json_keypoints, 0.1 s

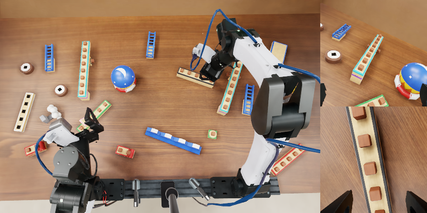R 425 -160 64, 6 26 -96, 84 -53 -9, 55. L 226 285 168, 94 24 -23, 31 -90 32, 92. Camera 61 29 780, 30 -1 -95, -2 -100 0
{"right": {"points": [417.3, -192.3, 179.9, 393.2, -140.6, 67.8, 456.7, -180.4, 61.1]}, "left": {"points": [112.8, 256.9, 195.9, 243.1, 235.0, 185.6, 208.8, 335.9, 150.0]}}

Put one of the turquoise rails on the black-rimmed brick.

{"right": {"points": [420.4, -206.1, 211.7, 410.4, -154.5, 97.4, 463.0, -208.0, 93.4]}, "left": {"points": [112.8, 256.9, 196.0, 243.1, 235.0, 185.7, 208.8, 335.9, 150.2]}}
